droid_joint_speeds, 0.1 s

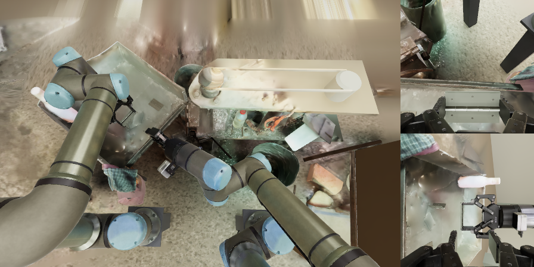R joints 118 -101 140 -191 -66 78, 319 182 792, 52 74 -43, 24 35 90, 46. L joints 93 -85 103 -93 -109 -49, 436 330 684, -24 -34 -91, -82 58 0, 74. Camera 77 0 1461, 35 2 -94, 2 -100 -1

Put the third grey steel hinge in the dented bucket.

[0.00, 0.00, 0.00, 0.00, 0.00, 0.00, 0.48, 0.00, 0.01, 0.00, -0.02, 0.02, 0.00, 0.62]
